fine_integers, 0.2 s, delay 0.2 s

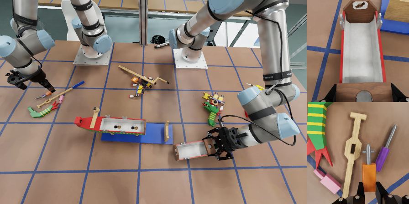R 358 -540 40, -2 -2 -100, -60 -80 3, 20. L 701 322 67, 7 -50 -87, -99 -14 1, 71. Camera 816 17 706, -50 7 -86, 2 100 6
35787,-54038,3966,29521,-9938,-123,1956,70121,32207,6728,20736,-17907,5504,7128

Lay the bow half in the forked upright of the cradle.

35773,-54039,3957,29522,-9938,-131,0,69966,31504,8971,20634,-18043,5510,3115
